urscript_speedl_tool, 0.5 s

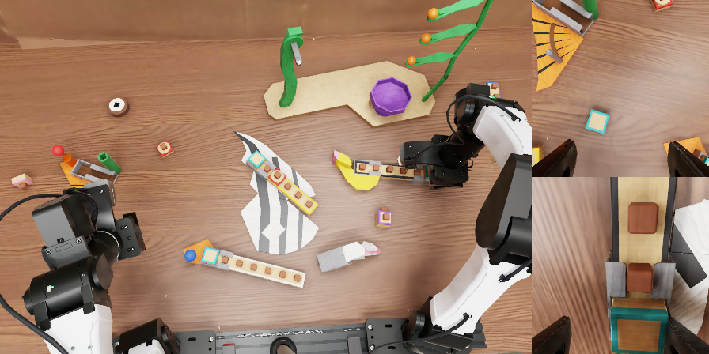R 379 846 315, -2 100 -7, 10 7 99, 57. L -268 701 161, -10 86 51, 97 -2 23, 57. Camera 888, 0 94 34, 100 0 0

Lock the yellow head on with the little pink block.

speedl(in_tool([0.004, 0.005, -0.048, -0.10, 0.07, 0.26]), a=5) # right
rq_move(100) # right
speedl(in_tool([0.055, -0.083, 0.029, 0.04, 0.10, -0.02]), a=5) # left
rq_move(104) # left
